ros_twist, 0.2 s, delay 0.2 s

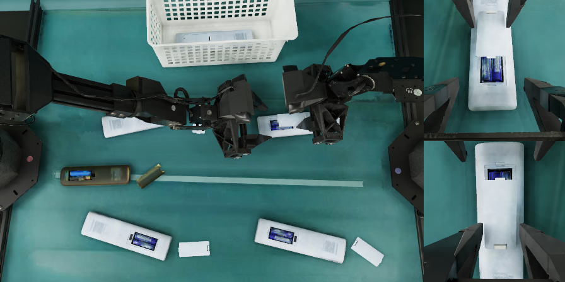R 96 -175 52, -4 37 -93, 100 9 -1, 27. L 87 -102 44, 9 -85 -51, -99 -10 -1, 55. Camera -164 3 809, 26 0 -96, 1 -100 0

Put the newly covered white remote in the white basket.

right_twist: {linear: {x: 0.000, y: 0.009, z: -0.016}, angular: {x: 0.05, y: 0.00, z: 0.05}}
right_gripper: {position: 0.020}
left_twist: {linear: {x: 0.014, y: -0.019, z: -0.028}, angular: {x: 0.01, y: -0.01, z: 0.04}}
left_gripper: {position: 0.056}
